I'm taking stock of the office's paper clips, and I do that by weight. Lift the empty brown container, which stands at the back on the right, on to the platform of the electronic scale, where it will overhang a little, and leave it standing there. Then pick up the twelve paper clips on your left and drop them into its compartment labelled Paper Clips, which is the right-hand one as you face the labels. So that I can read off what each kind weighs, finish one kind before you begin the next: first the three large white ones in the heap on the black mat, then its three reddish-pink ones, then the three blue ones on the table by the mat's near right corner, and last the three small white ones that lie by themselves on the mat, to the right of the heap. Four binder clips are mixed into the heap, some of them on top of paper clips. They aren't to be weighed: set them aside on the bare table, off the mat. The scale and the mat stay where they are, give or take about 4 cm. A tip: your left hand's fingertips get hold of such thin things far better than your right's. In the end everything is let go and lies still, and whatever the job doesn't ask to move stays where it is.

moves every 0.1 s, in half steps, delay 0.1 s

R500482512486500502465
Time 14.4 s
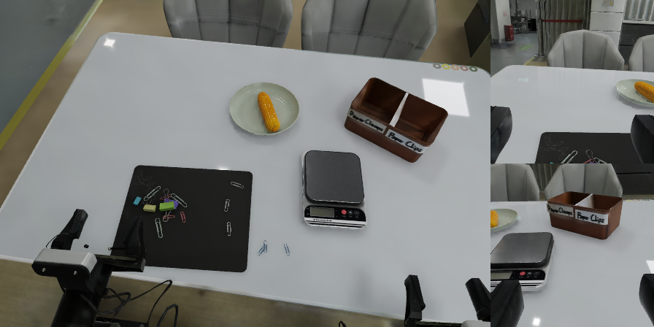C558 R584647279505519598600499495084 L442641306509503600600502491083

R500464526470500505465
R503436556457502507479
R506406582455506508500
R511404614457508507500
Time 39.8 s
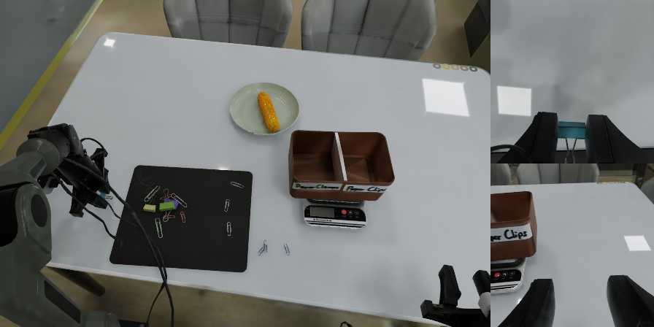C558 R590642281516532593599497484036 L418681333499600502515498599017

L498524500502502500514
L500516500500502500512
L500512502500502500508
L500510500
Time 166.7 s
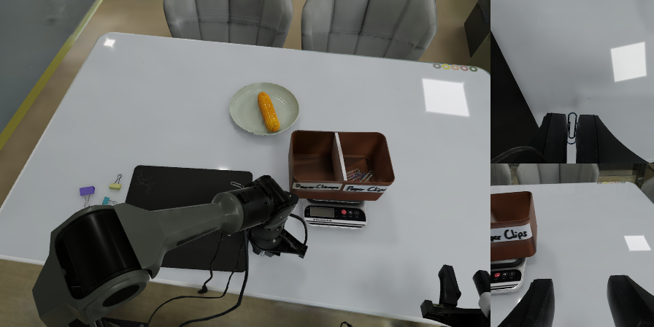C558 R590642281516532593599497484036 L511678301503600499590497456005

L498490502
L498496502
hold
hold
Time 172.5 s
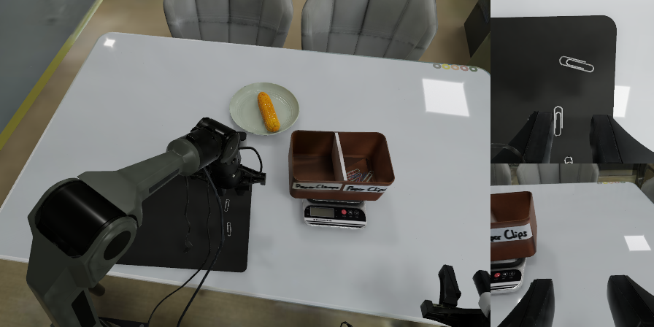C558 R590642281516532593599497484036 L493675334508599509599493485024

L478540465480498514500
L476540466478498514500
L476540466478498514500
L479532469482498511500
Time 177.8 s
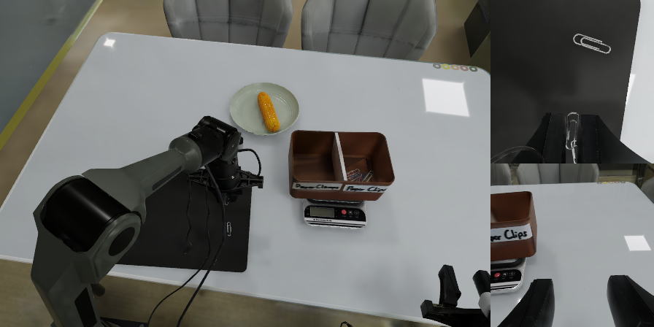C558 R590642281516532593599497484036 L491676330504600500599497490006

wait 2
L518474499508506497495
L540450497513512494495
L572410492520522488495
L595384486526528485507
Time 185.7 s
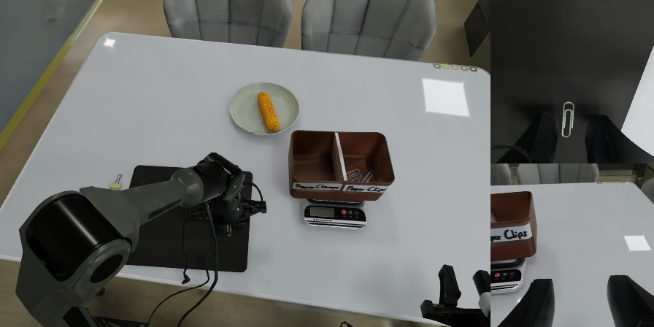C558 R590642281516532593599497484036 L493683316503600501600497509018

L502518502
L502518502
L502518502
L502518502
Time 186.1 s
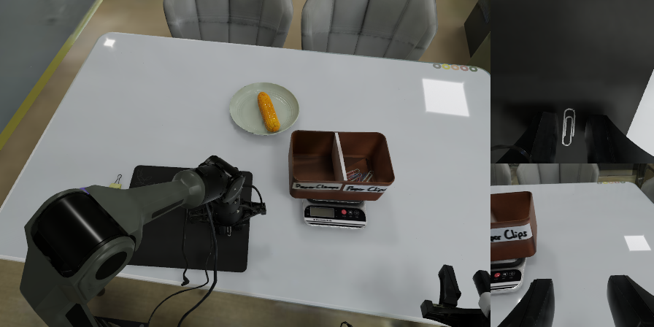C558 R590642281516532593599497484036 L492685316503600501599497510018

L502516502
L500500500500500500500
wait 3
L502504502
L502506502
L500504502502500500489
L500504500500500500489
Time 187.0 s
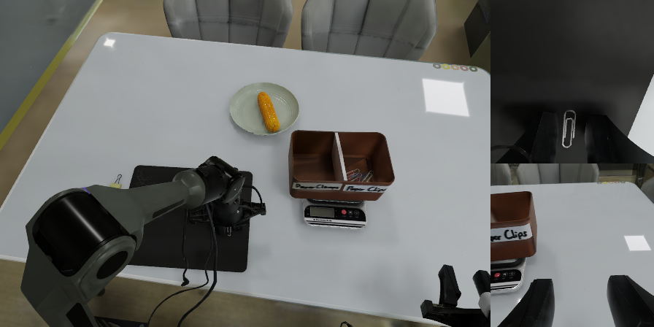C558 R590642281516532593599497484036 L492685316503600501599497510014

L502504500500500500495
L504504499
L504504499
L504504499
L504496499500500498507
L502486500
L502470500
L502454500
L502440500
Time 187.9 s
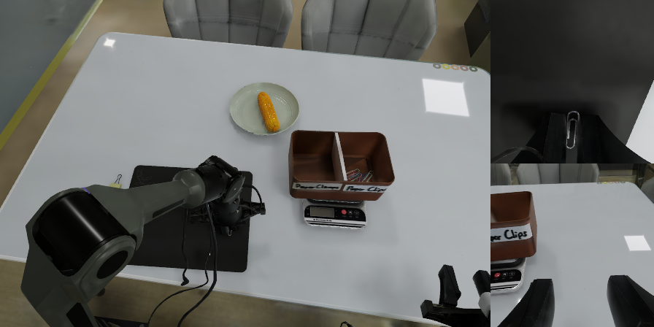C558 R590642281516532593599497484036 L492685316502600501599497510006

L500434498
L497450496
L495468497
L495478497
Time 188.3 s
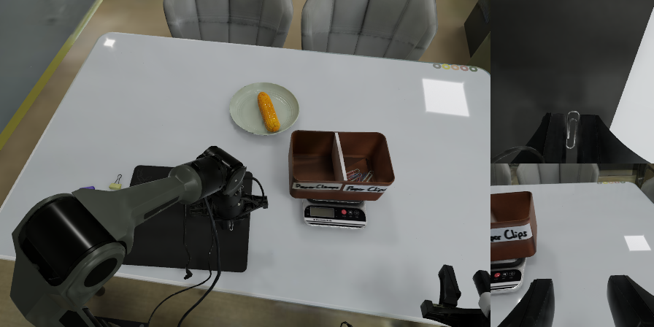C558 R590642281516532593599497484036 L493678317503600501599497510006

L496482499
L496482499
L496482499
L496486499
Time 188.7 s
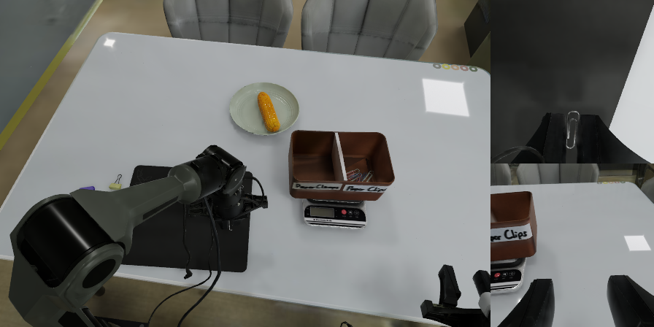C558 R590642281516532593599497484036 L493678316503600501599497510006

L498490500
L498496500
hold
hold
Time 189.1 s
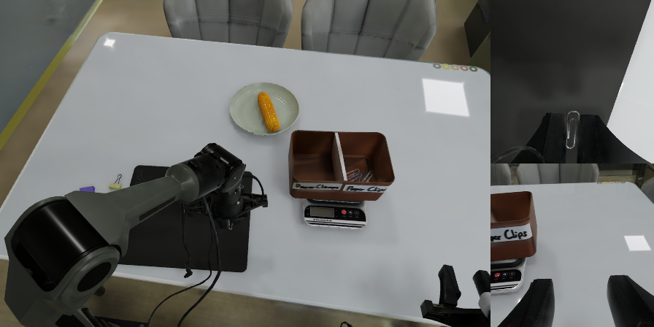C558 R590642281516532593599497484036 L493676316503600501599497510006

hold
L525484502510510496500
L552466505517520493500
L595436508531534489500
L626414511540546483500
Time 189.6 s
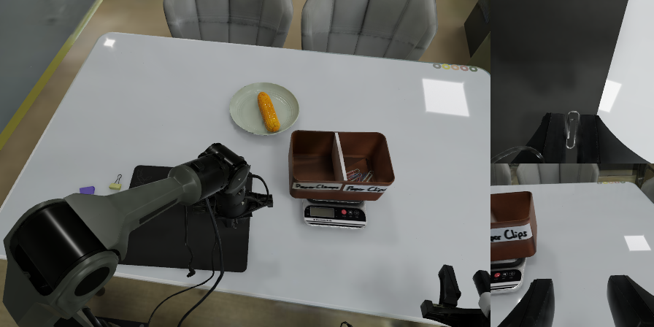C558 R590642281516532593599497484036 L498673316506600505600494504006

L640402511545552480500
L644396510547554480500
L641394508547554480500
L644394510549554479500
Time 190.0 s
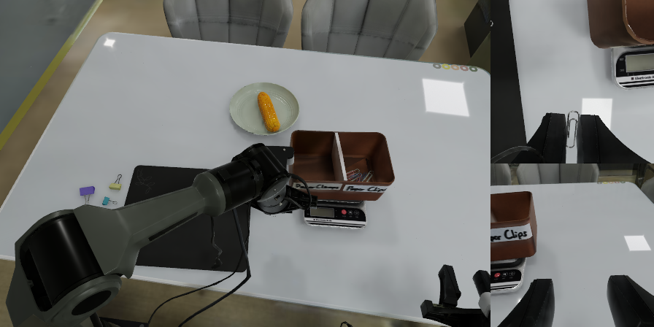C558 R590642281516532593599497484036 L516660317517596521597487480006

L648398509551556479500
L652396509555560478500
L658412522562566473500
L664424535568572468500
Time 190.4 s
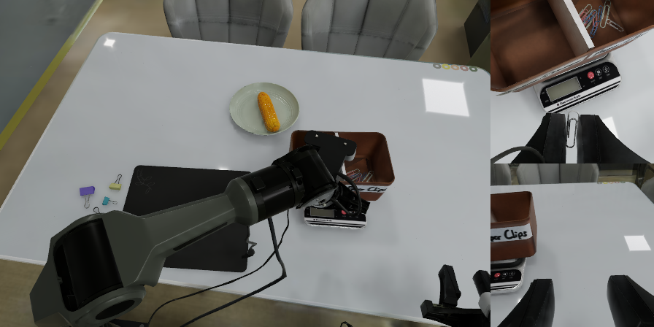C558 R590642281516532593599497484036 L539646317533588534586487450006

L634438583560560472500
L602442623552546473500
L568454635538530475500
L549460632530518477500
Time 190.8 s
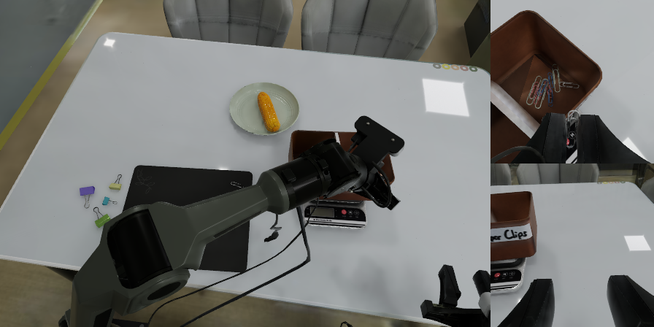C558 R590642281516532593599497484036 L559643326553576539562497422006

L538460595523510478500
L533454563521506478500
L526440536519504479514
L524430520517502479510
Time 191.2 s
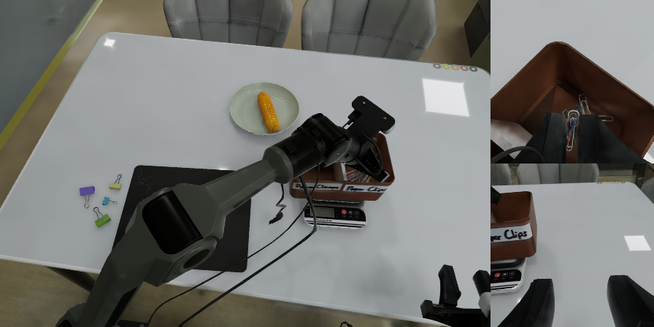C558 R590642281516532593599497484036 L563650343556573538557500417009

L523424514517502479500
L520424513517502479500
L516430511515502479500
L516432509515502481500
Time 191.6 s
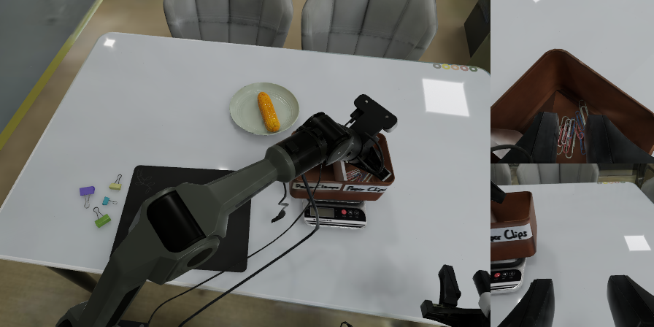C558 R590642281516532593599497484036 L564649344557572539556500417017

L500436502515500481529
L484446491511500484529
L484464491508500488517
L493482497505500493500
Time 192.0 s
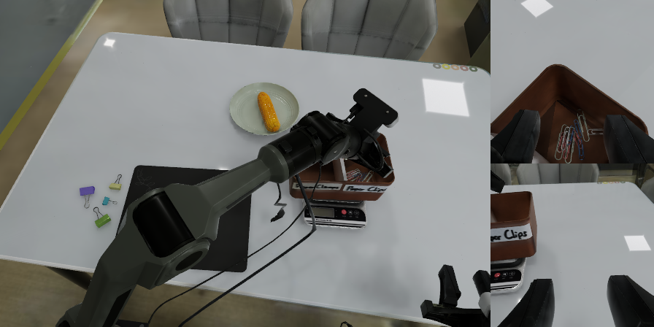C558 R590642281516532593599497484036 L564643344561567541556500417043

L500492502
L503494504
L503492504
L503490504
